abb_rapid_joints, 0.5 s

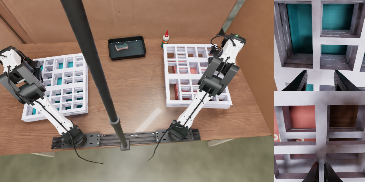R joints -38 123 112 -77 -3 -33, 343 -512 127, 6 -3 -100, -9 -100 3, 9. L joints 37 124 108 -72 -1 31, 339 515 107, 4 3 -100, 10 -99 -2, 35. Camera -162 -45 873, 47 -2 -88, -5 -100 -1
T_ROB_R: MoveAbsJ [-38.3,123.3,111.8,-76.8,-2.7,-33.3], vmax, fine, tool0;
T_ROB_R: g_MoveTo 8.6;
T_ROB_L: MoveAbsJ [37.5,123.9,108.0,-71.9,-1.0,31.3], vmax, fine, tool0;
T_ROB_L: g_MoveTo 34.8;

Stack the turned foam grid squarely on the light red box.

T_ROB_R: MoveAbsJ [-39.5,126.7,112.3,-75.7,-4.2,-34.7], vmax, fine, tool0;
T_ROB_R: g_MoveTo 0.0;
T_ROB_L: MoveAbsJ [39.1,125.5,110.9,-72.7,1.0,33.1], vmax, fine, tool0;
T_ROB_L: g_MoveTo 34.4;
